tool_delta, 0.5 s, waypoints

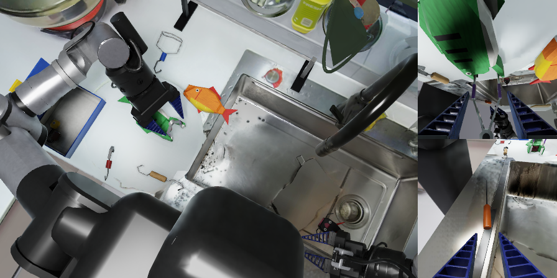R 244 977 -89, -85 49 19, 22 0 97, 36. L -98 942 226, 41 81 -42, 71 0 71, 64. Camera 1203, 0 98 19, 100 0 0

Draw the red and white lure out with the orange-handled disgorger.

R501499549500500500501 L500500500500500500501
